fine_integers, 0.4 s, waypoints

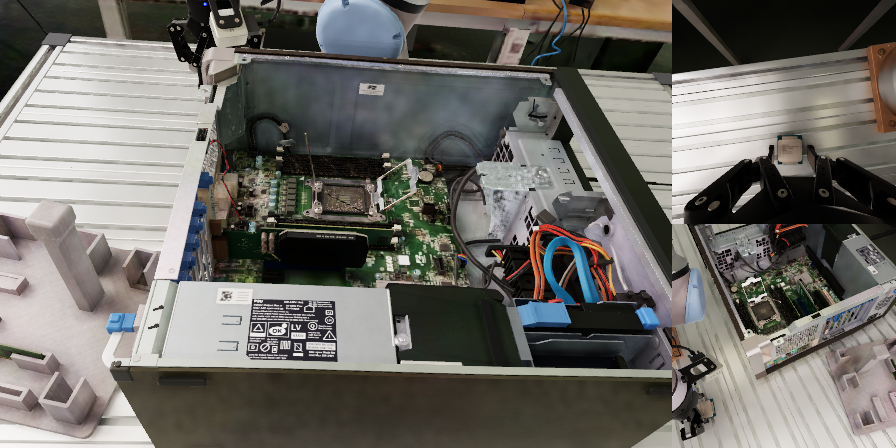R 86 -239 25, 0 0 -100, 13 99 0, 57. Camera 810 -105 492, -67 7 -73, 2 100 8
8565,-23914,2522,2014,31330,7,5665

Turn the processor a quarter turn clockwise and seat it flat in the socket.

8607,-23945,1201,2015,31329,6,5621
